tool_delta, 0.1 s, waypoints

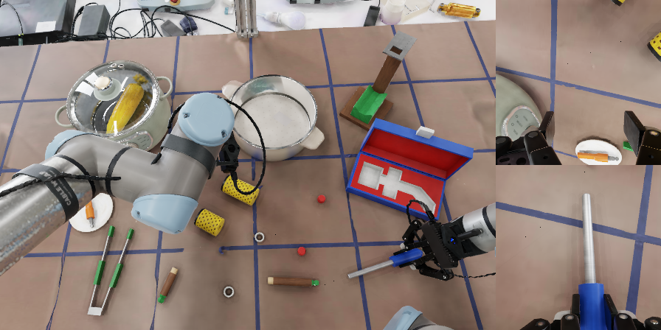R 322 778 107, -48 87 -15, -29 0 96, 24. L -187 653 284, -38 92 14, 15 21 -97, 66. Camera 800, -4 91 41, 100 5 0

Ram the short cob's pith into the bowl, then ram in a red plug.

R499500500500500500476 L557589516508487548501
